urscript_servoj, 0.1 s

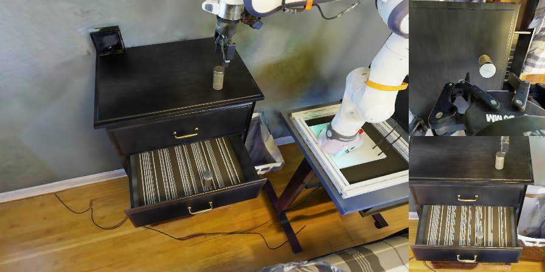R joints -19 -2 -6 -101 2 104 -27, 524 -232 129, 8 1 -100, -2 100 1, 88. Camera 785 508 658, -16 -59 -79, -97 24 2
servoj([-0.3250, -0.0399, -0.1069, -1.7674, 0.0425, 1.8153, -0.4684])
rq_move(1)

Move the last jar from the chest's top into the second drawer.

servoj([-0.3241, -0.0399, -0.1058, -1.8439, 0.0418, 1.9034, -0.4675])
